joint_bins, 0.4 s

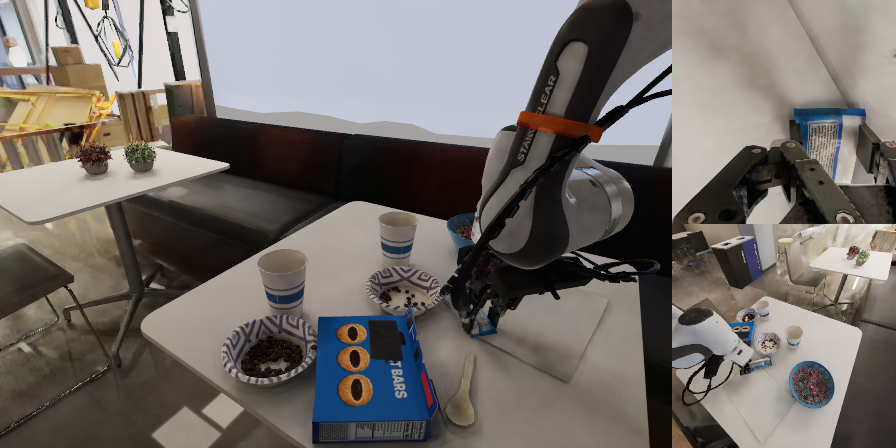R joints 13 28 -10 -147 33 178 14, 426 -45 13, 6 -6 -100, 68 73 0, 42. Camera 331 519 444, 53 -74 -42, -82 -57 -1

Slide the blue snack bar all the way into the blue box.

129 127 127 128 128 128 128 8
